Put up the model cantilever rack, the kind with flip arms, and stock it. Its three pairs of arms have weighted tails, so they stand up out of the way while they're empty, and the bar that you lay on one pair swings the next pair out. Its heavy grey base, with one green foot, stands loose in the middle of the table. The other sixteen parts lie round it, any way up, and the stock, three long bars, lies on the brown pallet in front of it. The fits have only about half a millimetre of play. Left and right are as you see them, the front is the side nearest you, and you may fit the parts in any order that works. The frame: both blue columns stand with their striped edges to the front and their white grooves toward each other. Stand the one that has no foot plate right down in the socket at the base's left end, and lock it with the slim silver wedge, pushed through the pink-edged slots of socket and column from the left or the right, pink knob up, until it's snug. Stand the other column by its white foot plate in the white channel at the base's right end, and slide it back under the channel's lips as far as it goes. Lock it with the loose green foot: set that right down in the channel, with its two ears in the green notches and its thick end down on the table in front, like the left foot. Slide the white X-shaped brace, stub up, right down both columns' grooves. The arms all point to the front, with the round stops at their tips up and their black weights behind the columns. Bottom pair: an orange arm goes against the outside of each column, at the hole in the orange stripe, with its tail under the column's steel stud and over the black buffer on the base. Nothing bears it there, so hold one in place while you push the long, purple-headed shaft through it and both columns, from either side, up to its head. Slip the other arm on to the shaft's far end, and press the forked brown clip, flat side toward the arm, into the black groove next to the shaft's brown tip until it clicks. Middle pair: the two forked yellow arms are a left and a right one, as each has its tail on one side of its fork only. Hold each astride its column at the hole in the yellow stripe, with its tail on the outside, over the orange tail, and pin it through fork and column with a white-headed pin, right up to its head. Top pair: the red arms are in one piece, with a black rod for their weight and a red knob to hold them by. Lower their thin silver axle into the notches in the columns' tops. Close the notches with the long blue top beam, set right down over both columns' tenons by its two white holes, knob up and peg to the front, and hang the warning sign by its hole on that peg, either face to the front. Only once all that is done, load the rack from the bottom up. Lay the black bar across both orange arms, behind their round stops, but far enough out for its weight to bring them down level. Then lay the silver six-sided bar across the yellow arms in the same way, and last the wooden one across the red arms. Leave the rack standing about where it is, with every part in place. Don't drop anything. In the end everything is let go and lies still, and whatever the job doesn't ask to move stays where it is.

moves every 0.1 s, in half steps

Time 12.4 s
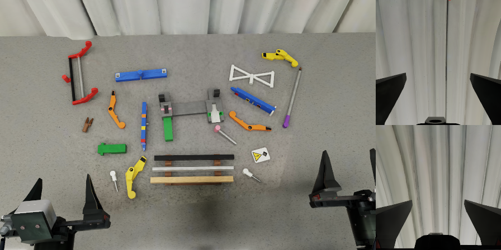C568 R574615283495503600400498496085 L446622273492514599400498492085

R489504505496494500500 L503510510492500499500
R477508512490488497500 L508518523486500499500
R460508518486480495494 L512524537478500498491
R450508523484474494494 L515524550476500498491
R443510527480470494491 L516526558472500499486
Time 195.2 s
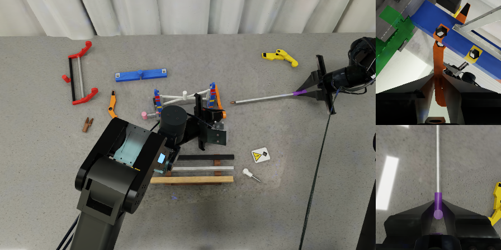C568 R586679348446583514486474596011 L528673329580530553493418557010

R500494502
R500496502
R502494502
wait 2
L496500500502500500491
L494500499504500500491
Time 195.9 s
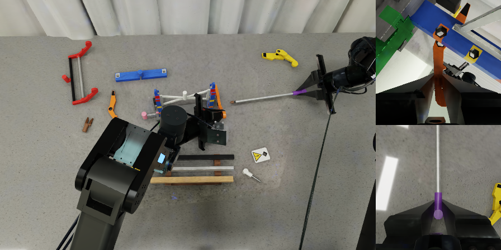C568 R586679348446583514486474595011 L528673329580529553493418557010

L492502499506500501491
L490504499506498501491
L488506499
L488508499504498502491
L486508501504498502491
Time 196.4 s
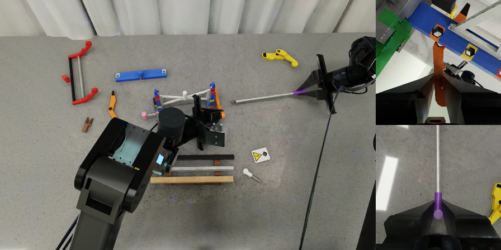C568 R586678348446583515486474595011 L527672329580528554493416554010

L486508499506498503491
L486510499506496503491
L488508499
L490508501
L492506501
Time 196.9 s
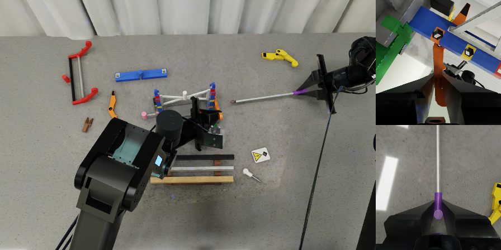C568 R586678348446583515486474595011 L526673329579526555493414550010

L494506501
L494506501
L494506501
L494506501
L496504500
hold
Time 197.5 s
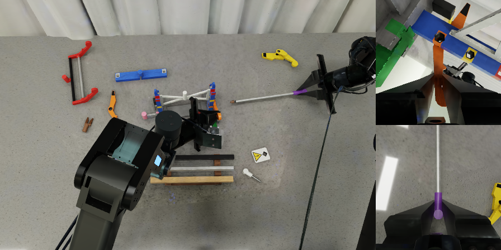C568 R586678348446583515486474595011 L525673329578527556493414551010

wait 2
R488500499
R476500496
R468500499
R468500501
R478500502
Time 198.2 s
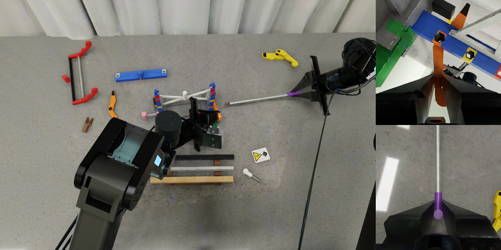C568 R581678347445583514485474595011 L525673329578527556493414551010

R486500501
R486500501500502502490
R484502500
R484502502
R486500503
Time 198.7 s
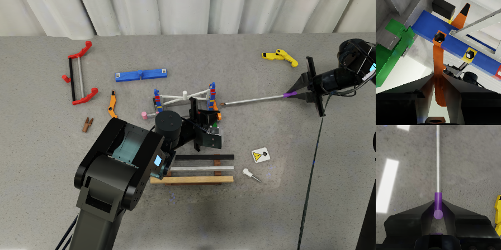C568 R578679346445582514486474596011 L525673329578527556493414551010

R486500503
R490500501
R494500503
hold
hold
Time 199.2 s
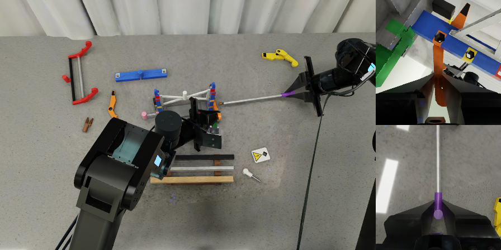C568 R577678347445582514486474595011 L525673329578527556493414551010

hold
hold
R494502501 L502500500
R490502501 L502500498
R488502501
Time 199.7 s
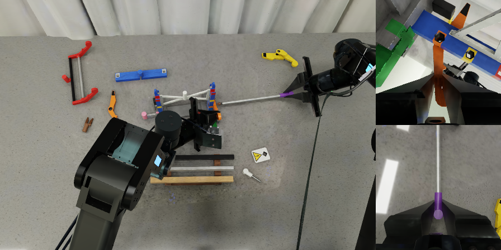C568 R576679346445582514486474596011 L525673329578527556493414550010

R488500501
R490498501
R490498501
R490500499
R490500499
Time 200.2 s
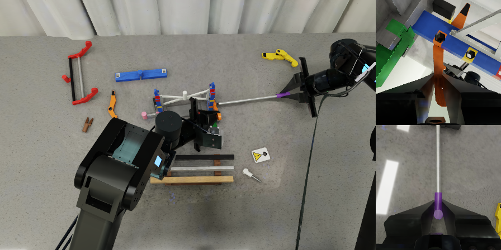C568 R573679346444582514486474596011 L525673329578527556493414550010

R490500501
R490500501
R490500499
R488500499
R486500501 L502498500496502500491
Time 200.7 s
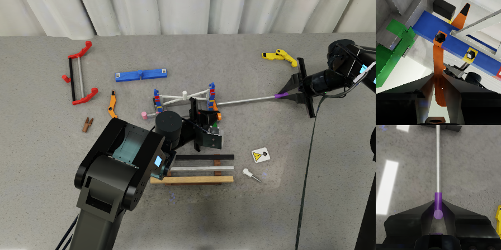C568 R572678346445582514486474596011 L525674329578527556493414551010

R482500500 L502496502492502497491
R480500500 L500494502488502497491
R484498500 L500492502486502497491
R490498501 L500494502490502497491
R496498502 L500494500
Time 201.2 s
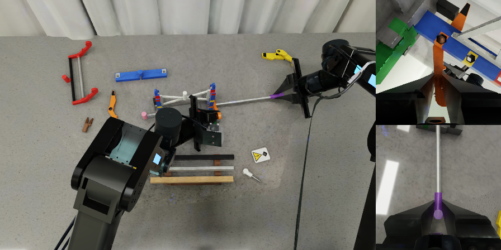C568 R568679345445582514486475596011 L525674329578530554493417556010

L500494500
L500496500
L500496500
L500496500
hold
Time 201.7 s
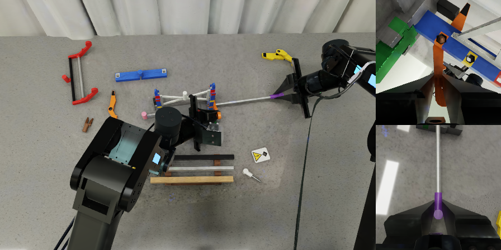C568 R568679345445582514486475596011 L525673329579530554493418557010

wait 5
L500500500
L500500500500500500514
L500500500500500500514
L500500502500500500511
L496504504
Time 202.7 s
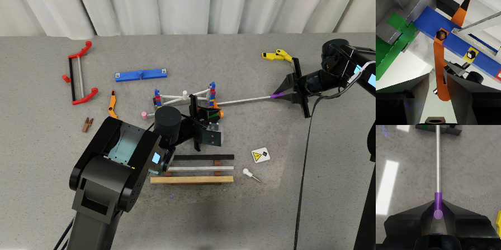C568 R568679346445582514486475596011 L525673329580529552493418557023

L496504504
L498504504
L498504504
L483498492
L470494481
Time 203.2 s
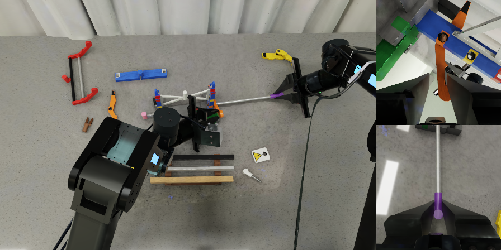C568 R568679346445582514486475596011 L523673328579530554492419558023

L458482476498494498500
L457474472496490496500
L452474475491480491500
L446478481487470487500
L445482487483464484500
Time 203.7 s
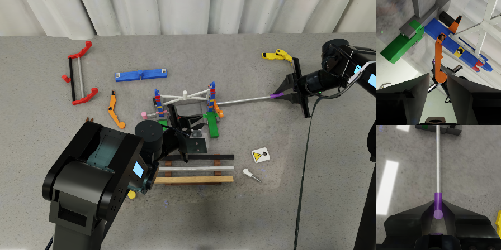C568 R568679346445582514486475596011 L512669322573531561482423561023

L447484491484462482500
L448486495484462482500
L448488495481462484500
L450490497481462484500
L450492499482462482500
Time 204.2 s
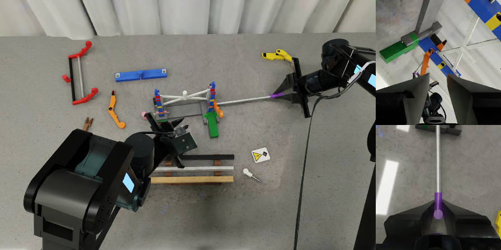C568 R568679346445582514486474596011 L500667319556534576455435562023

L450496499482462482500
L450496499483462484500
L452500499481462484500
L452504501479462484500
L452506501479462484500
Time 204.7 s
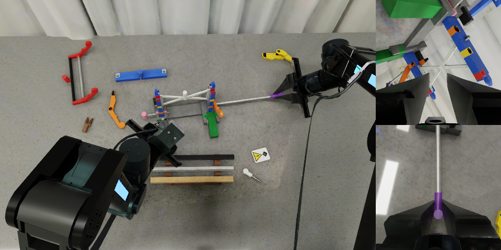C568 R568679346445582514486474596011 L488667319534540585429452551023

L450506499479462484500
L452508499481462484500
L452508501481462484500
L454510502479462484500
L453510503479462484500
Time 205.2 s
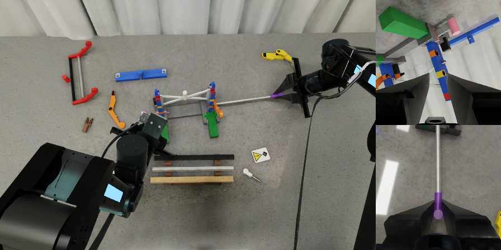C568 R568678346445582514486474596011 L477669319514551585411469533023

L455510506479462484500
L453512505481462484500
L455512506481462484500
L455512506479462486500
L457512506479462486500
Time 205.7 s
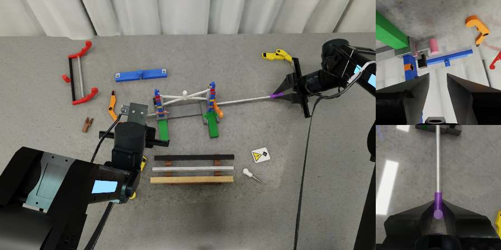C568 R568678346445582514486474596011 L467671321496563578402483508023

L455514506479460486500
L455516506481460486500
L455516506481462486500
L457520508479462486500
L457524506477462486500
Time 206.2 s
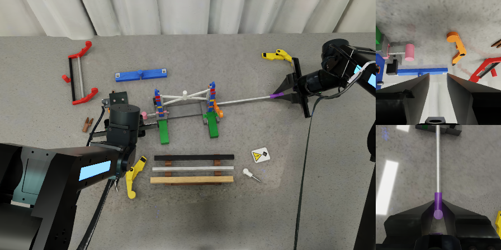C568 R568678346445582514486474596011 L458674324483575564402495480023

L457528506477462486500
L459528506479462488500
L472522501485474492500
L478520500486480495500
L479518506488480495500
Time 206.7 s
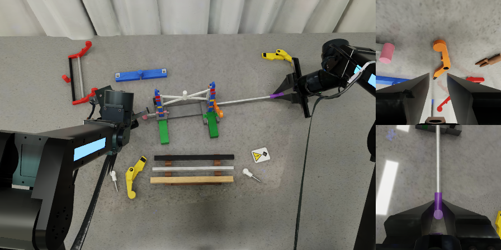C568 R568678346445582514486474596011 L451678326477583550409500458023

L479518506488482495500
L484516502490486495500
L488516501492488497500
L491514505492490497500
L491514505494492497500
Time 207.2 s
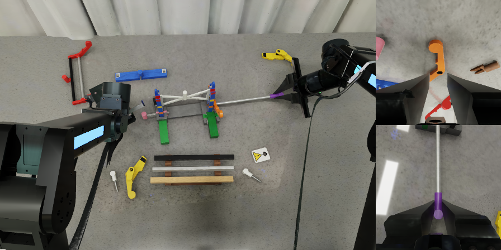C568 R568678346445582514486474596011 L448681328475587543414501449023

L489514505494492497500
L492514503494492497500
L494510501494496499500
L496506498
L498504498
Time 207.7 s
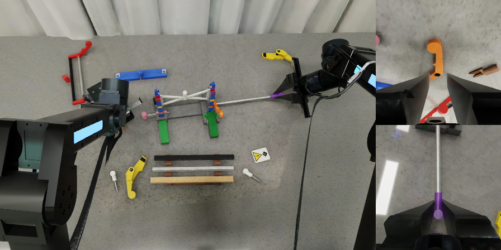C568 R568678346445582514486474596011 L447683329475588540416501445023

L498504498
L498504498
L498504498
hold
hold
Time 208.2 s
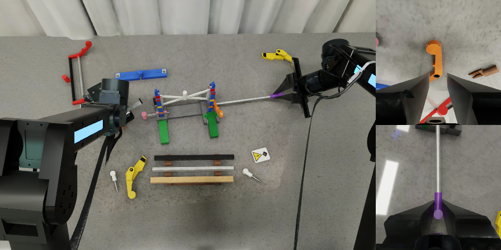C568 R568678346445582514486474596011 L447683329475589539416501445023

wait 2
R476500496
R450500493
R432500493
R430500493
R438500494
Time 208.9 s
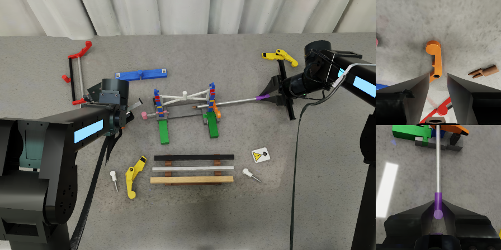C568 R556678344444582514486474596011 L447683329475589539416500445023

R440500494500504498490
R444500495
R452500495
R464502497
R482502500
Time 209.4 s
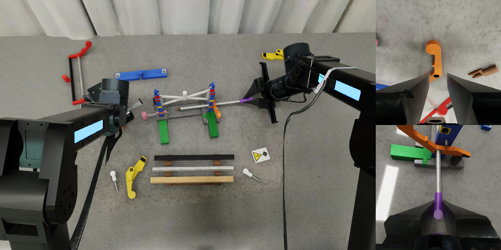C568 R544678341444582514487475596011 L447683329475589539416500445023

R484502500
R484502500
R482502500
R484502500
R488502501
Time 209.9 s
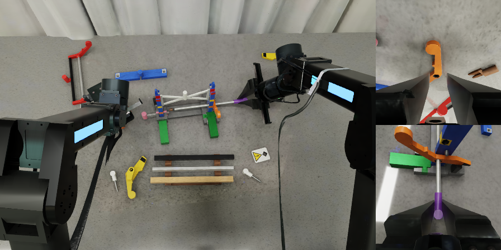C568 R540678341444582514487475596011 L447683329475589539416500445023

R488502501
R486502501
R492502501
hold
hold
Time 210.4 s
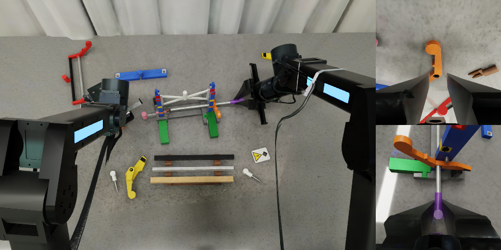C568 R538678341444582514487475596011 L447683329475589539416500445023

hold
hold
hold
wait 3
R496502500
R492502499
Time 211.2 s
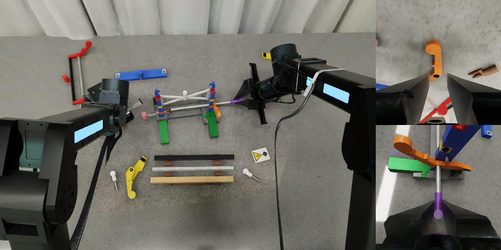C568 R537678341445582514487475596011 L447683329475589539416500445023

R490502499
R492502499
R492502499
R492502499
R490502499
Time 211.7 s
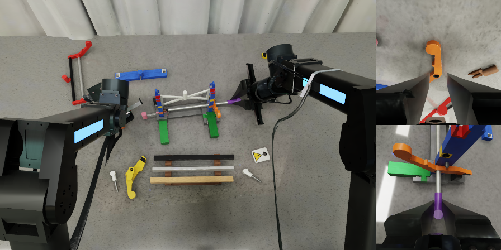C568 R535678340445582514487475596011 L447683329475589539416500445023

R490502499
R492502499
R492502499
R494502499
hold
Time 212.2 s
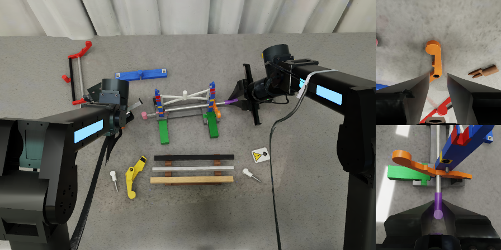C568 R533678340445582514487475596011 L447683329475589539416500445023

hold
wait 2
R492500499
R484500498
R478500498
R480500498
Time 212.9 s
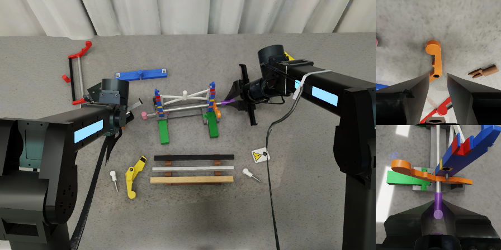C568 R530678340445582514487475596011 L447683329475589539416500445023

R482500498
R484502498
R486502499
R486500499
R486500499
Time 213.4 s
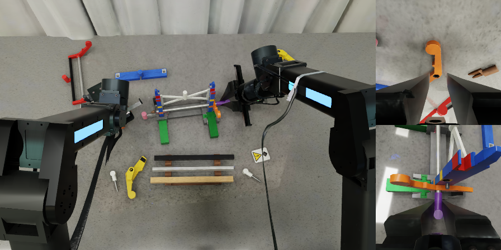C568 R527678339445583514487475596011 L447683329475589539416500445023

R488502499
R492502499
R494502499
R494500499
R494500499
R494502499
R494500499
R494500499
R496500500
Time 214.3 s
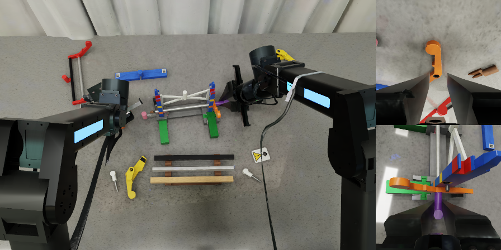C568 R526678339446583514487475596011 L447683329475589539416500445023

R496500500
R496500500
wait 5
L500514502
L500524504
L500522504
L499516506
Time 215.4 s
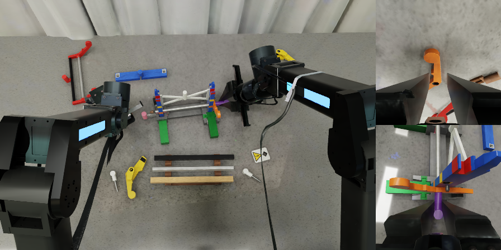C568 R526678339446583515487475596011 L447687329475589538416500445023

L499514508
L497514508
L497514506
L497514506
L499514506
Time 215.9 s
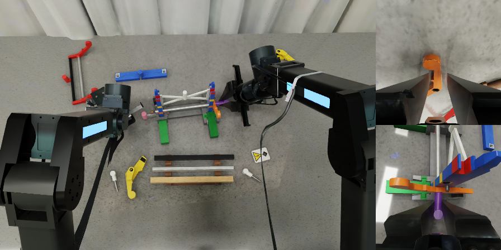C568 R526678339446583515487475596011 L446691329475589538416500445023

L499510506
L500504504502500500478
L500502502502500500478
L500500502502500500490
L500500502500500500492
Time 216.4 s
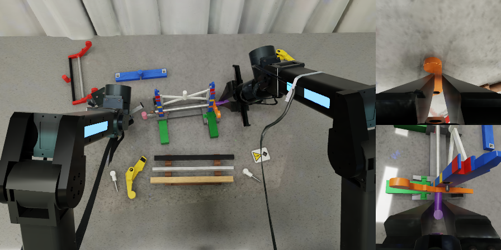C568 R526678339446583515487475596011 L446691330474588539416500445010

L500502500500500500492
L500502500500500500492
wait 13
L502484500500500498492
L502468498501500494492
L506462497502500484492
L510458499504498476492
L517464496505498466492
L521468492504498460492
